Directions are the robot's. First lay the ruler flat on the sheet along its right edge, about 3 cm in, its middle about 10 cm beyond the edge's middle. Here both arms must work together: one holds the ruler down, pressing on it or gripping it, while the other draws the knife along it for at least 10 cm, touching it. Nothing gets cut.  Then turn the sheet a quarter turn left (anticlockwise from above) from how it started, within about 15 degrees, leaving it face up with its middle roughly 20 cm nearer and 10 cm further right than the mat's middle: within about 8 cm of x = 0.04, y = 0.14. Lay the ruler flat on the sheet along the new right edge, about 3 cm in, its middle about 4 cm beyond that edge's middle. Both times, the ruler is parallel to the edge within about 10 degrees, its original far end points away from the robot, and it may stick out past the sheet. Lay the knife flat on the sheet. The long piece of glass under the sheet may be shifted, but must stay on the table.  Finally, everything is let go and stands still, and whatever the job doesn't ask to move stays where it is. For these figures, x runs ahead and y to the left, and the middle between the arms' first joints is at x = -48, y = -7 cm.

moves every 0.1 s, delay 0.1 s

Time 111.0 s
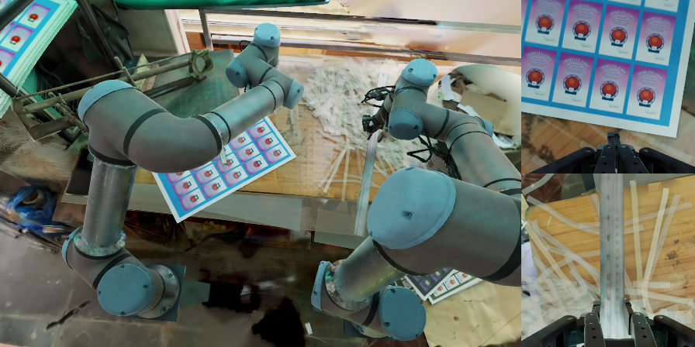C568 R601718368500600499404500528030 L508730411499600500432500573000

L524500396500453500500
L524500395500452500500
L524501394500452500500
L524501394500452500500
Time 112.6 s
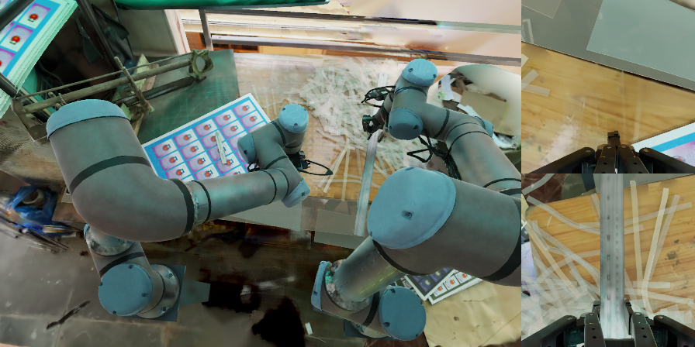C568 R601718368500600499404500528030 L525735348500600500402500481000

L500503499
L500503499
L500502499
L500502499
hold
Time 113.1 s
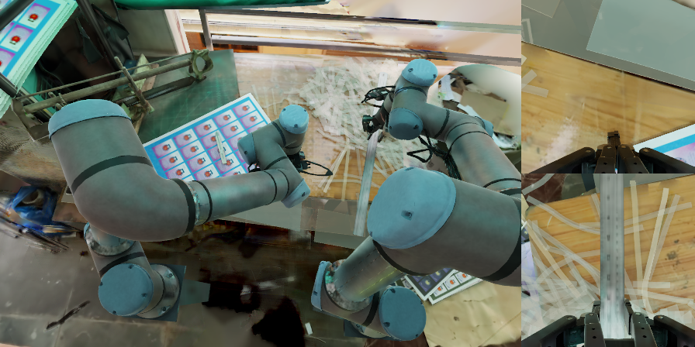C568 R601718368500600499404500528030 L525736348499600500402499481000

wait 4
L500502500
L500505500
L500508500
L500510500
L500509500
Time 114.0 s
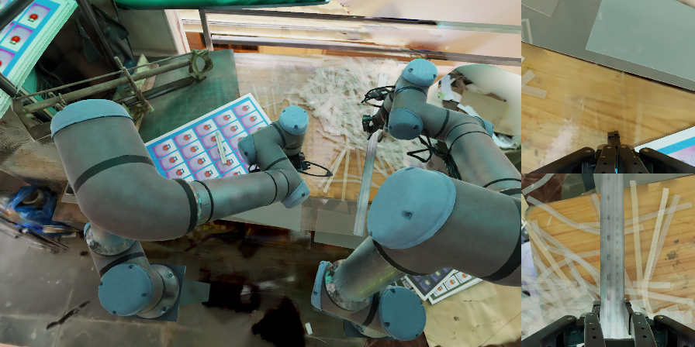C568 R601718368500600499404500528030 L525737348499600500402499481000

L500508500
L499506503
L497504505
L497502512
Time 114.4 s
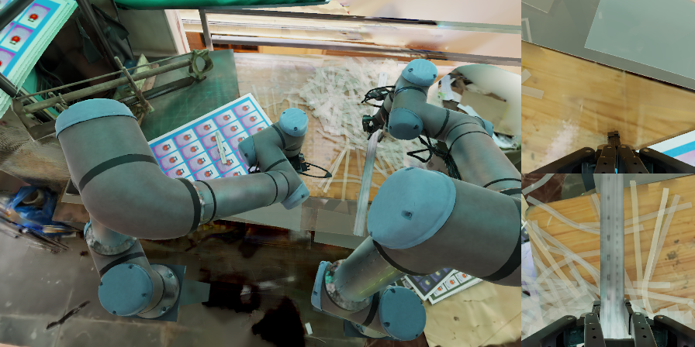C568 R601718368500600499404500528030 L525739348499600500402499481000

L497501519
L501500528500499500500
L503499534500497500500
L505499539500495500500
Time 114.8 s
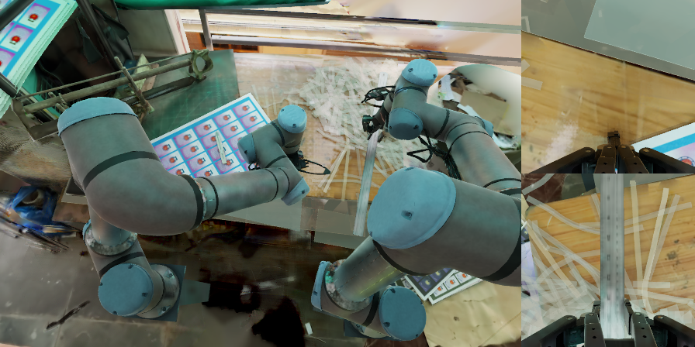C568 R601718368500600499404500528030 L524740351499600500402499480000

L506499542500493500500
L506499544500492500500
L505500544500491500500
L504500545500491500500
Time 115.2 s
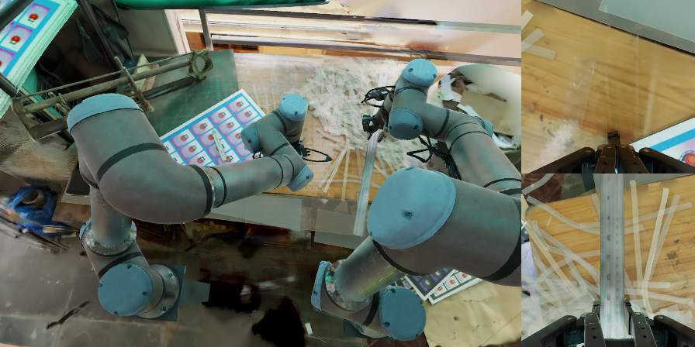C568 R601718368500600499404500528030 L526740362499600500403499475000

L503500545500491500500
L503500545500491500500
L502499545500491500500
L501499545500491500500
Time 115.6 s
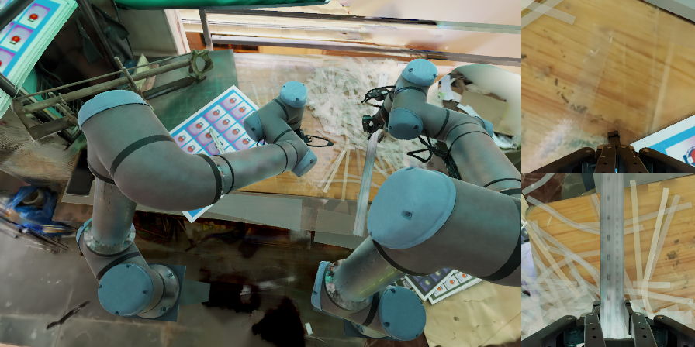C568 R601718368500600499404500528030 L526740373499600500405499468000

L500499545500491500500
L499499544500491500500
L499500543500491500500
L499500536500492500500
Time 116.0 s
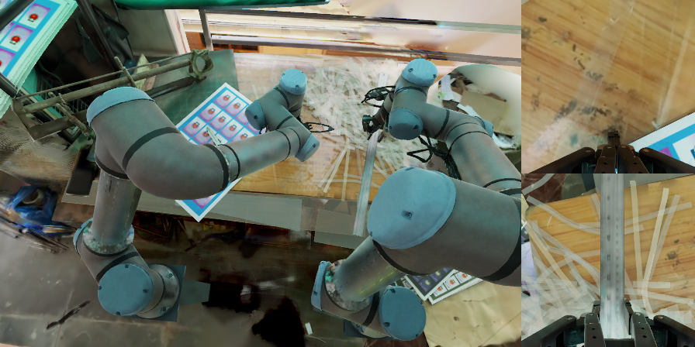C568 R601718368500600499404500528030 L526740382500600500408499462000

L499500530500494500500
L499500520500496500500
L499500513
L499499507
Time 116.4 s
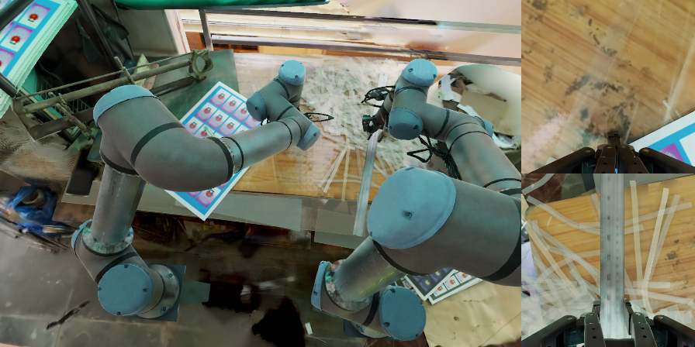C568 R601718368500600499404500528030 L526740389500600500410499457000

L499499504
L499499502
hold
hold
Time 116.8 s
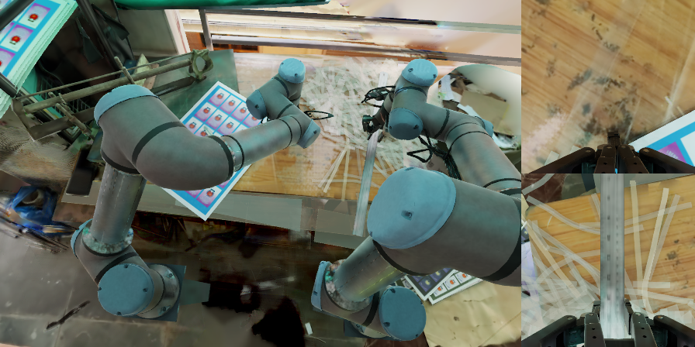C568 R601718368500600499404500528030 L526740390500600500410499456000

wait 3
R492500500500501500490 L501495500
R485500501 L502490500
R464502501500504500490 L504477500
R445503501500505500490 L506464500
R427504502500507500490 L494454493501501500514
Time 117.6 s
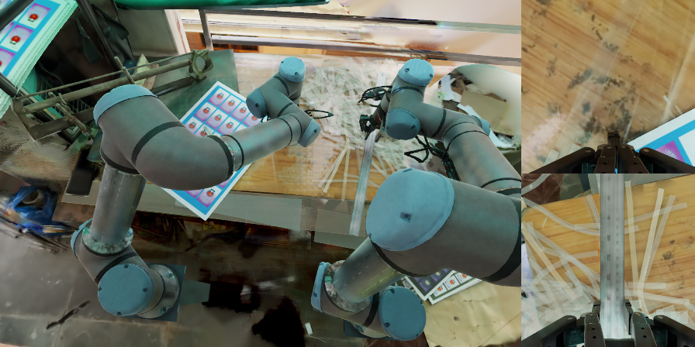C568 R596718368500600499405500530030 L526737391499600499410499456000

R414504502501508500490 L482450484501503500507
R407505502501508500490 L457451470502505500518
R403505502500509500490 L436454458502506500518
R401506501500509500490 L420457449503507500522
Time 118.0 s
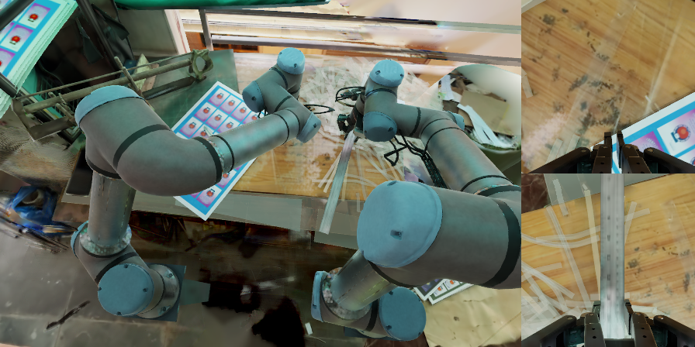C568 R579719369500600500407500536030 L522727387499600500410499457009

R400506502500509500490 L410459445503508500520
R400505502500509500490 L404461441503508500528
R400506502500509500490 L402462440503509501523
R400506502500509500490 L401462439503509501528
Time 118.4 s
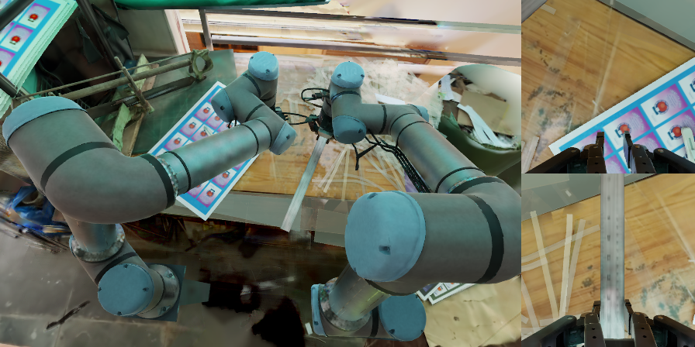C568 R555720368500600500409500543030 L502717374499600502407500463028

R399506502500509500490 L400462439503509501523
R399506502500509500490 L400463439503509501527
R399506502500509500490 L400463438503509501523
R401506502500509500490 L400464438503508501528
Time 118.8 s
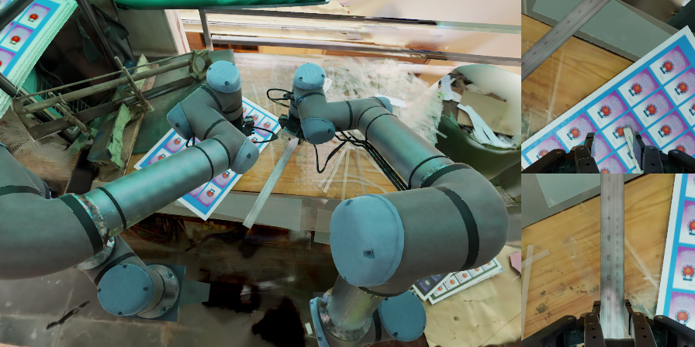C568 R531722369500600500413500549030 L479707359498600505405500470051

R402507501500509500490 L400464438503508501523
R413510501500508500490 L406466442502508501525
R423513501500507500490 L413469446502508500520
R442519500500505500490 L431476457502506500516
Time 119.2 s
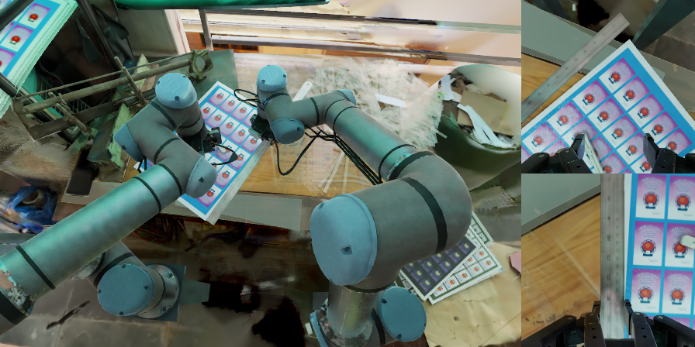C568 R509723369500600500417500556030 L455698344498600507403500476074

R458523500500504500490 L446482466501505500511
R474526500 L465488478501503500506
R485527500 L479493486
R492522500 L489496493
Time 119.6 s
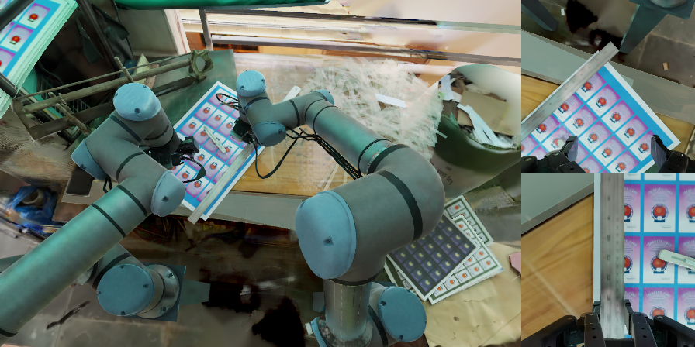C568 R497728368500600500419500559030 L442693335498600508402500481086

R496518500 L494499496
R498513499 L497500498
R499508499 L498500499
R499505499
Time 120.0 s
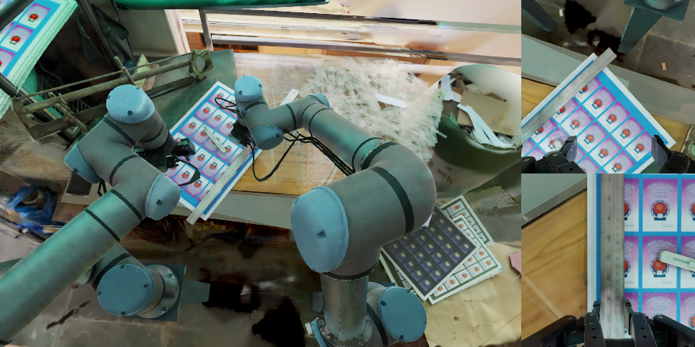C568 R496733369500600500419500559030 L440692334498600508402500481087

R499503499
R499502499
hold
hold
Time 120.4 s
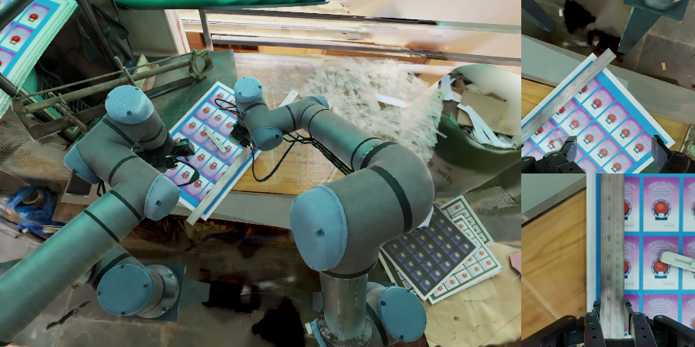C568 R496734368500600500419500559030 L439692334498600508402500481087

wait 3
R500500500
R501501501
R501502501
R501504501
R501506501
R501508501
R500509500
R500510500
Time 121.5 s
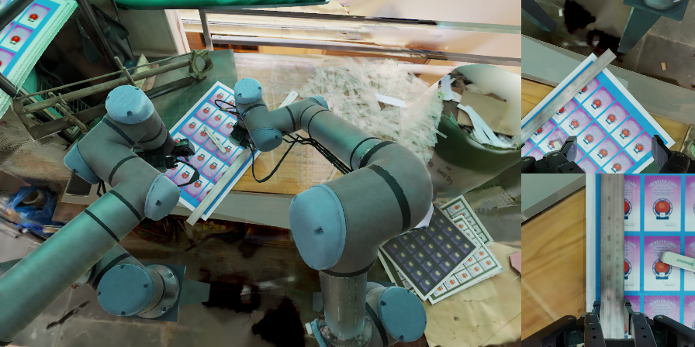C568 R496735368500600500419500559030 L439693334498600508402500481087

R500509500
R500509500
R500507501
R500506501
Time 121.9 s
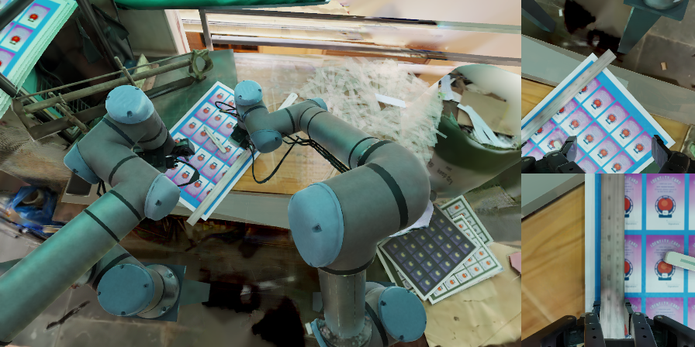C568 R496737368500600500419500559030 L439693334498600508402500481087

R501504500
R501503500
R501502500500499500520
R501501500500499500520
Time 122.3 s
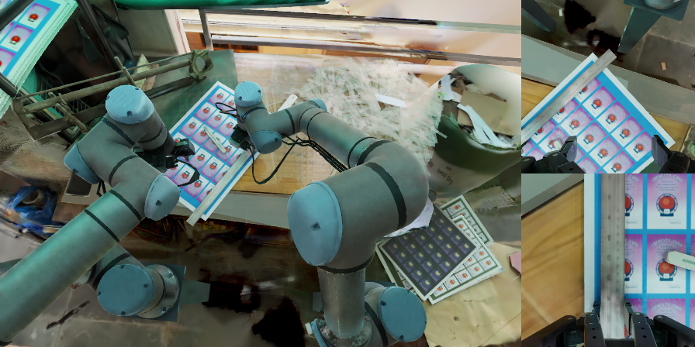C568 R496738368500600500419500559030 L439692334498600508402500481087

R500501500500499500520
R500500501500499500520
R500500501500500500514
hold
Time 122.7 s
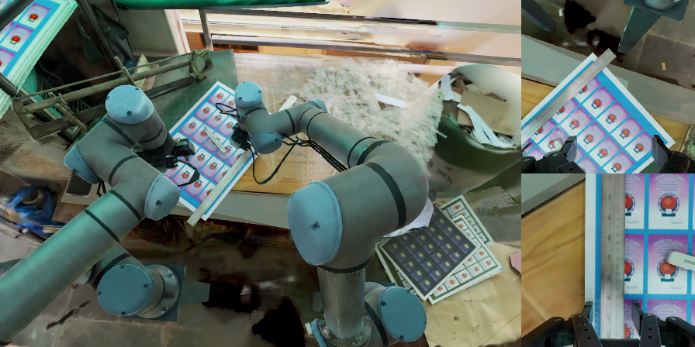C568 R496738368500600500419500558050 L439692334498600508402500481087

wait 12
R500495499
R500489499
R501475499
R502460499
R514456490500503500500
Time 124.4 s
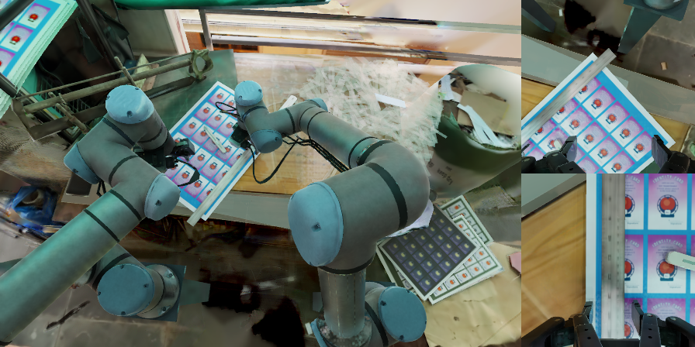C568 R496735368500600500419500559050 L439692334498600508402500481087

R526457482500507500500
R547468467500512500492
R563480454500516500492
R575488445500519500486
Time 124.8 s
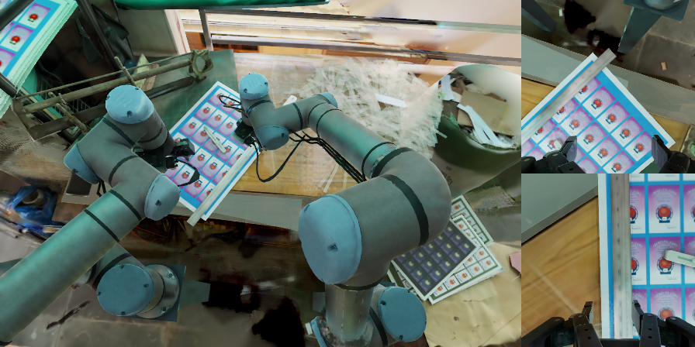C568 R502727365500600499422501562050 L439692334498600508402500481087

R582494440500521500487
R586497437500523500489
R588498435501523500489
R589499434501523500490
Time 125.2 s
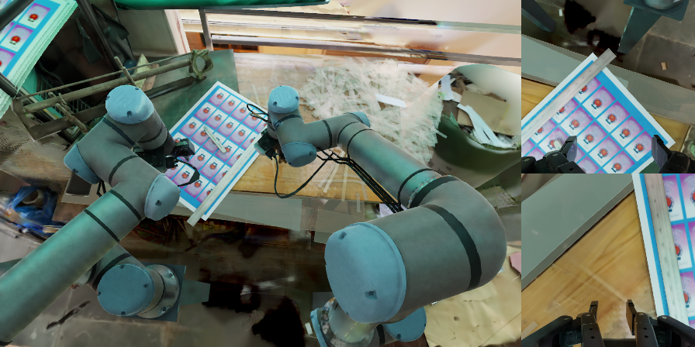C568 R521725352500600499433501575037 L439692334498600508402500481087

R589499434501523500490
R589500434500523500489
R589500434500523500490
R589501434500523500489
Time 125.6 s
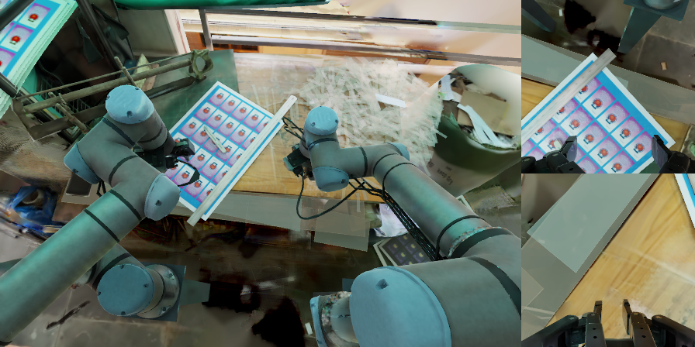C568 R543724337500600500449500586027 L439692334498600508402500481087

R588501434500523500490
R588501433500523500489
R588501433500524500490
R588501433500524500489
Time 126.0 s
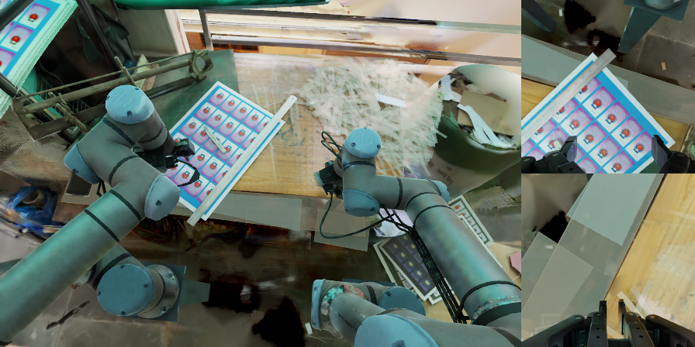C568 R568724320500600500469500595016 L439692334498600508402500481087

R587501433500524500490
R583503436500523500489
R579505439500523500490
R564511450500518500494
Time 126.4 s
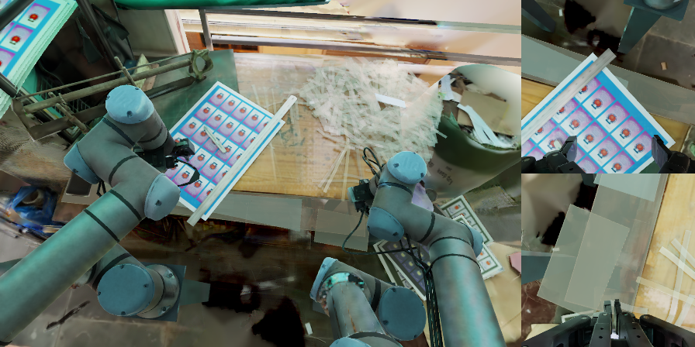C568 R587724307500600500486500599006 L439692334498600508402500481087

R551517460500513500495
R533522473500508500500
R519526484500504500500
R510523491
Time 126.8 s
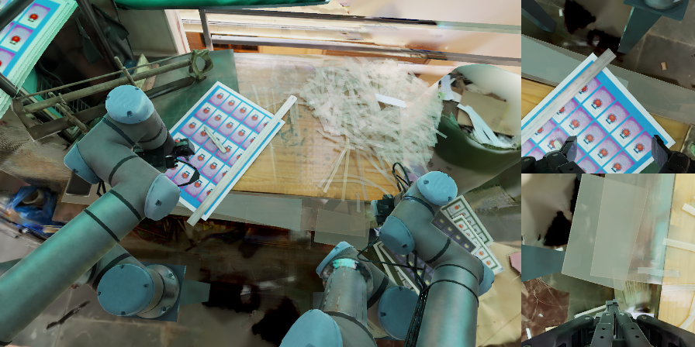C568 R601728297500600500498500600000 L439692334498600508402500481087

R505519496
R502513498
R501508499
R500504499
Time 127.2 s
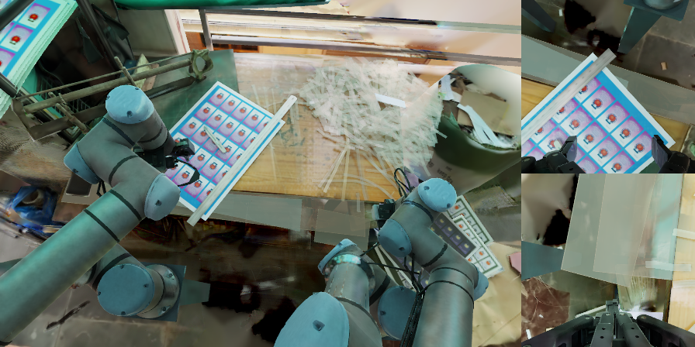C568 R602732295500600500499500600000 L439692334498600508402500481087

R500502499
hold
hold
hold
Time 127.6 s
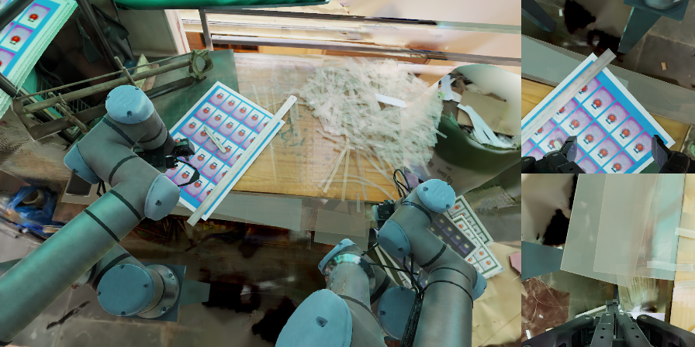C568 R603733295500600500499500600000 L439692334498600508402500481087

hold
R498501495498500500500
R497502491497500500500
R493505481493500501500
R490507472490500501500
R488509467488500501500
R487510463486500501500
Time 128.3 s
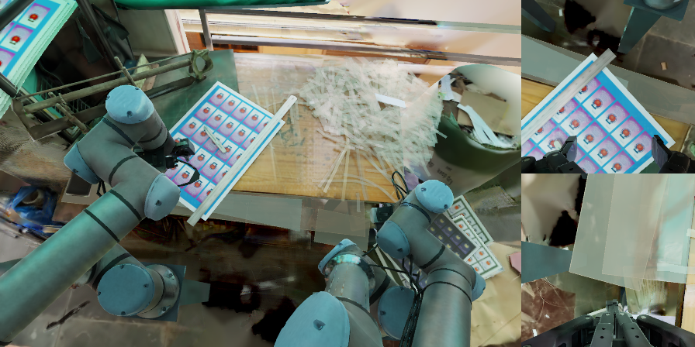C568 R601734291499600495499505600000 L439692334498600508402500481087

R489512468488500501500
R491514474491500501500
R494515483494500501500
R496516490497500501500
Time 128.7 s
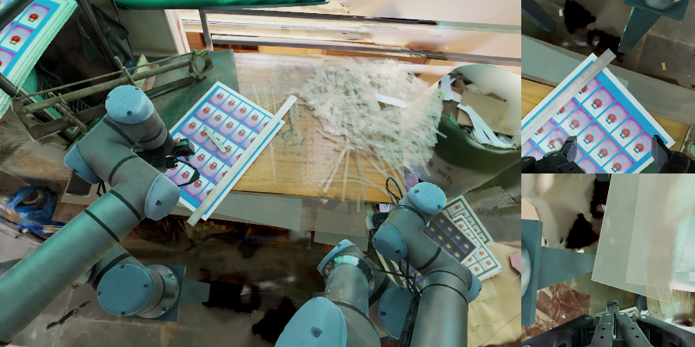C568 R599738283499599484499516599000 L439692334498600508402500481087

R496514496
R495511500
R493507503
R491504504
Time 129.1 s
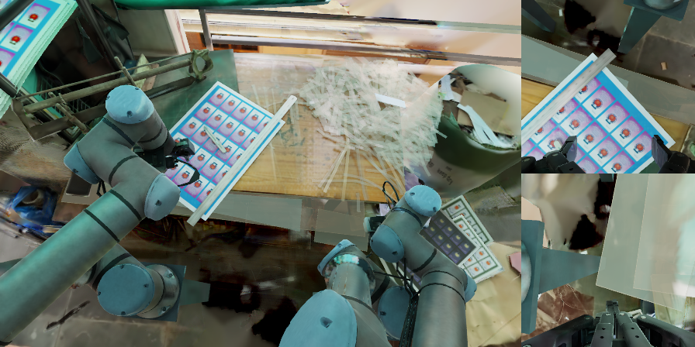C568 R598741282498599483499517599000 L439692334498600508402500481087

R490502506
R490501506
R490500506
R491500507
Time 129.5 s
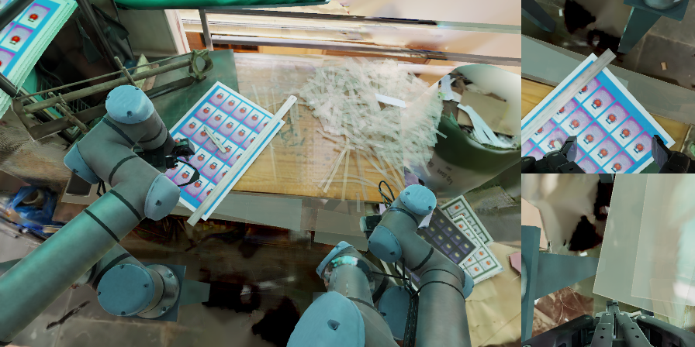C568 R596741282498598483499517598000 L439692334498600508402500481087

R491500507
R491500507
R492499506
R494499506
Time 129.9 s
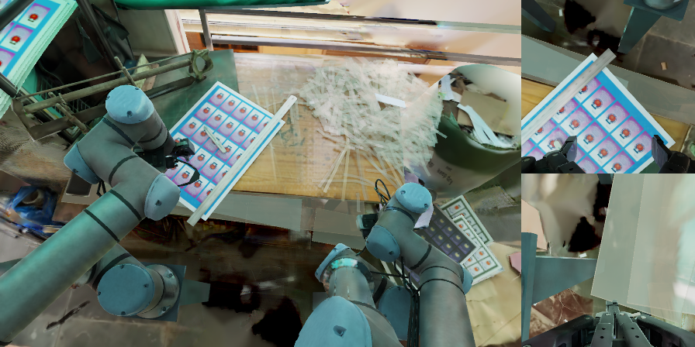C568 R593741284498598483499517598000 L439692334498600508402500481087

R496499504
R498499503
R499499502
R500499502
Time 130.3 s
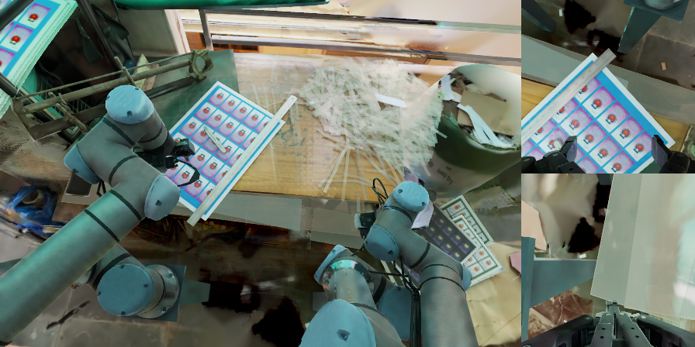C568 R592741284498598483499517598000 L439692334498600508402500481087

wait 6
R501500499
R503499499
R506495497
R510491496
R511478499
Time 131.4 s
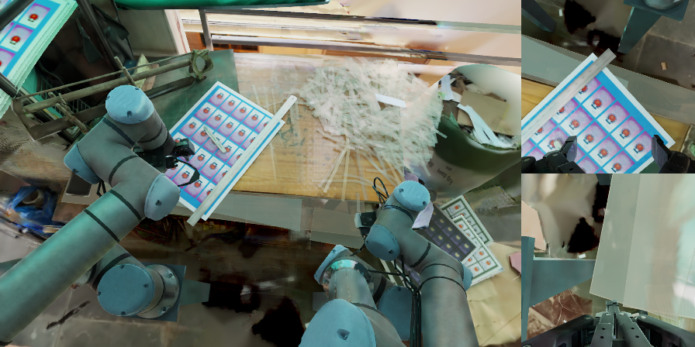C568 R593741285498599483499517599000 L439692334498600508402500481087

R511467501
R510454509500499500514
R510445517501497500505
R512437532504489500533
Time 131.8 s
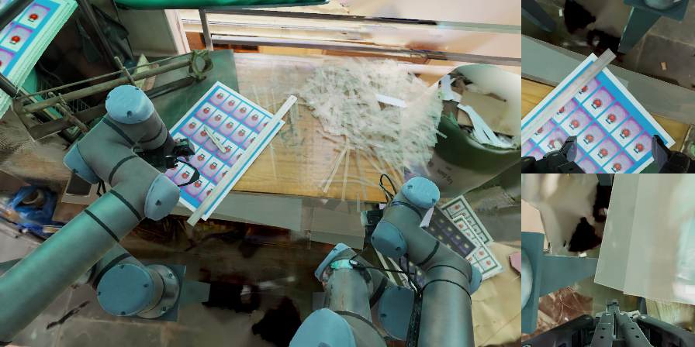C568 R595734285498599483499517599000 L439692334498600508402500481087

R515431545507482500533
R517427557510475501540
R519425565512471501540
R518429565512471501540
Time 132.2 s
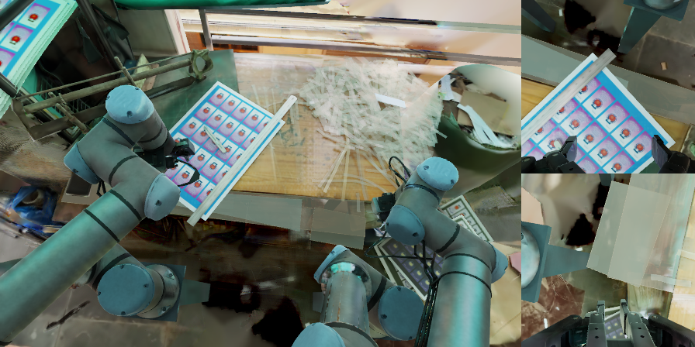C568 R599718295500599488486512598028 L439692334498600508402500481087

R517434563511472501540
R514447551509478501539
R510459540507483501540
R507474526504489501527
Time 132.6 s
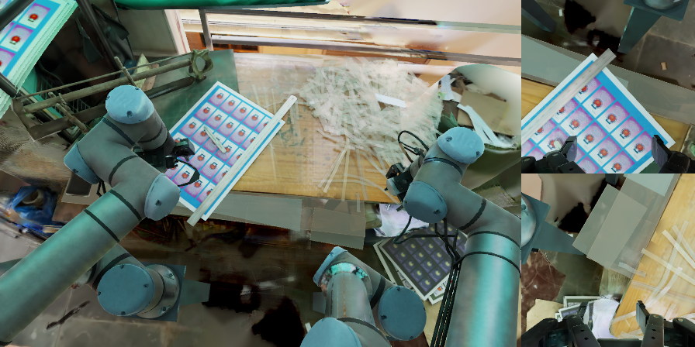C568 R603702310500600497465503593067 L439692334498600508402500481087

R504485515502493500514
R502492508501496500500
R501496504
R500498502
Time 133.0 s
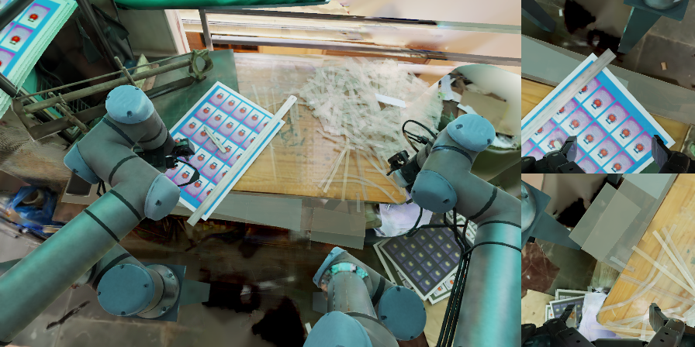C568 R604697315500600500458500591088 L439692334498600508402500481087

hold
hold
hold
hold
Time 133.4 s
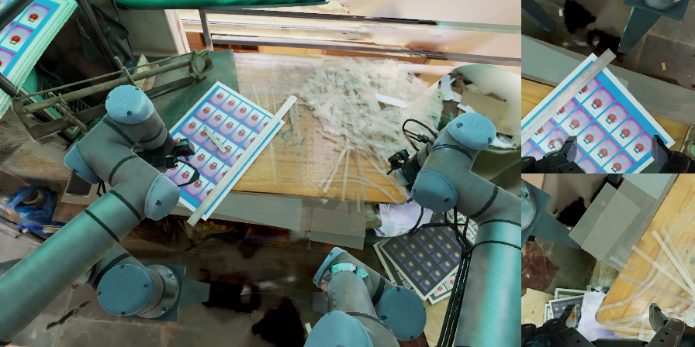C568 R604697315500600500457500590088 L439692334498600508402500481087

hold
hold
hold
hold
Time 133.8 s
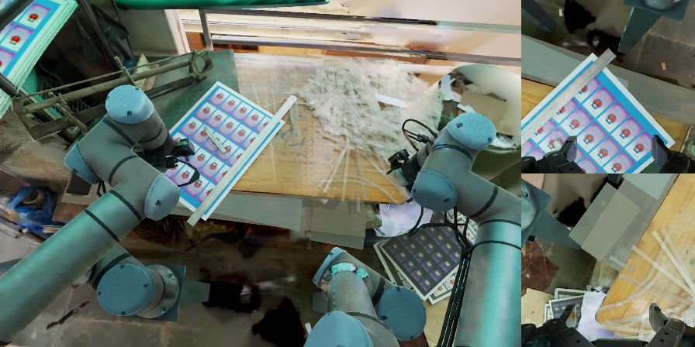C568 R604697315500600500457500590088 L439692334498600508402500481087

hold
hold
hold
hold
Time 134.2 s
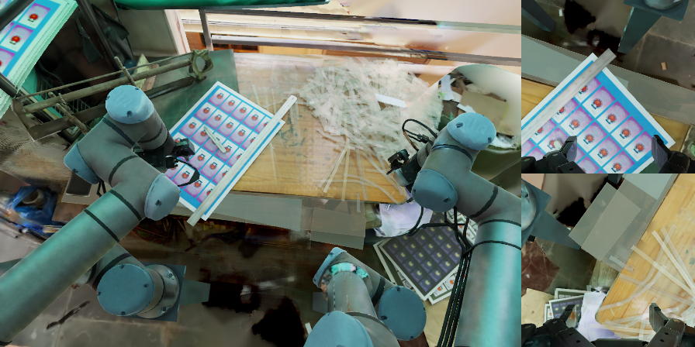C568 R604697315500600500457500590088 L439692334498600508402500481087

hold
hold
hold
hold
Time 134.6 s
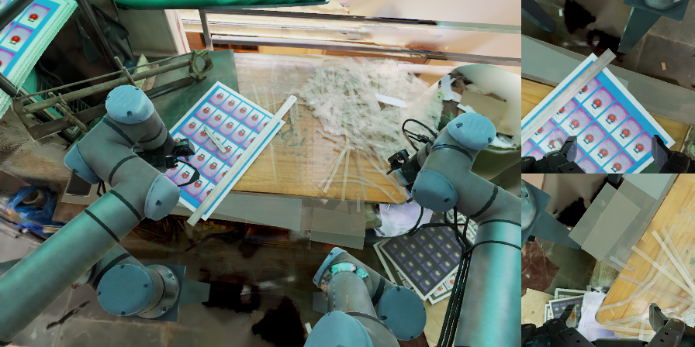C568 R604697315500600500457500590088 L439692334498600508402500481087

done
